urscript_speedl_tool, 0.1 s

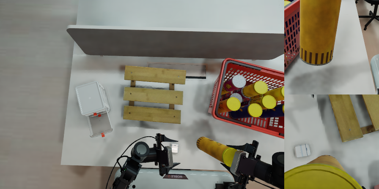R 319 691 -104, -60 74 30, 34 -10 93, 67. L 145 796 -107, 97 25 5, 6 -2 -100, 87. Camera 1079, -1 98 19, 100 1 0

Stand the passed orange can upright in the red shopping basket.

speedl(in_tool([-0.031, 0.186, -0.184, -1.04, 0.08, 0.47]), a=5) # right
rq_move(182) # right
speedl(in_tool([-0.005, -0.001, -0.021, 0.00, 0.00, 0.00]), a=5) # left
rq_move(0) # left
